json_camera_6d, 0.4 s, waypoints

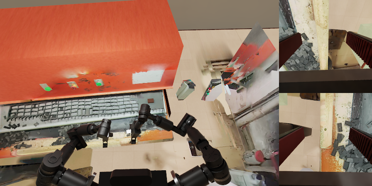R -74 351 1280, -27 54 80, -12 -84 53, 85. L -272 373 1265, -20 55 81, 11 83 -54, 85. Camera 1426, -1 -54 -84
{"right": {"position": [-0.074, 0.351, 1.280], "rotation": [-0.957, -0.047, -0.286, -0.117, -0.841, 0.529], "gripper": 0.085}, "left": {"position": [-0.272, 0.373, 1.265], "rotation": [0.973, 0.021, 0.229, 0.109, 0.834, -0.541], "gripper": 0.085}}

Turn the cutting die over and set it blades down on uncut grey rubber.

{"done": true}
